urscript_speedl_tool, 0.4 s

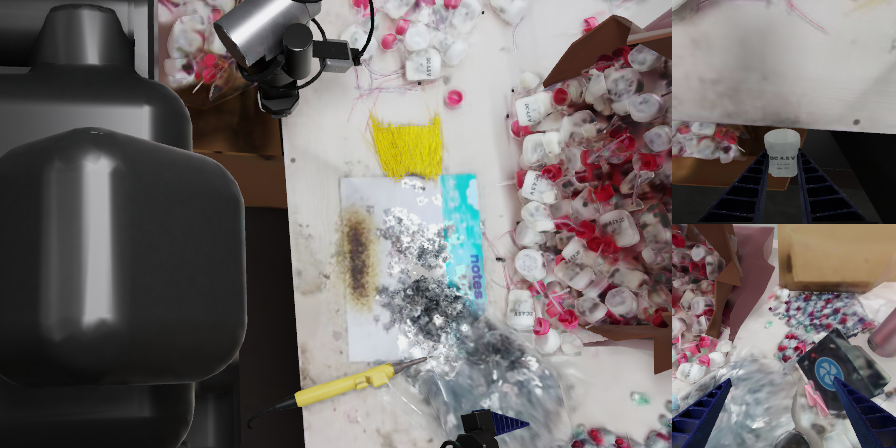R 248 1086 -101, 82 55 17, 21 -1 -98, 103. L -91 1215 431, 0 100 -1, 16 -1 -99, 28. Camera 1261, 0 98 19, 100 0 0

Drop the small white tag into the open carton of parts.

speedl(in_tool([0.000, 0.000, 0.000, 0.00, 0.00, 0.00]), a=5) # right
rq_move(0) # right
speedl(in_tool([-0.067, -0.102, 0.018, 0.01, -0.01, 0.03]), a=5) # left
rq_move(255) # left
